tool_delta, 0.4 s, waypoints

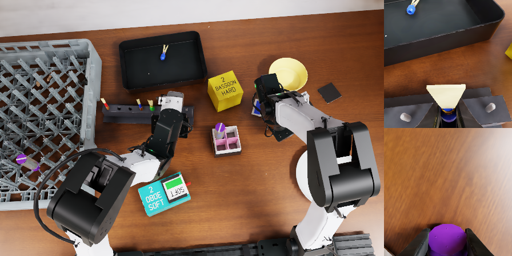R 262 896 352, 37 91 18, 46 -1 -89, 29. L -62 858 391, 10 53 84, 99 0 -12, 13. Camera 915, -1 93 36, 100 1 0

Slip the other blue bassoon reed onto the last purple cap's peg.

R516489473500499501471 L510500494501498500487
